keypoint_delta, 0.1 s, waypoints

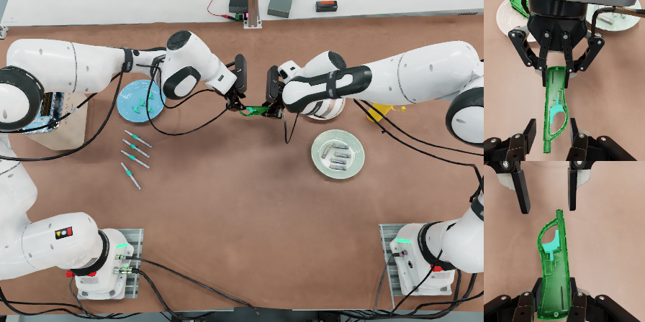R 68 970 538, -53 85 4, 8 0 100, 37. L -17 911 537, 46 89 0, 1 -1 -100, 46. Camera 1050, -2 95 32, 100 2 0

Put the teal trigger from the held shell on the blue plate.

R500500501503500535497501461 L511513500500499495501499504
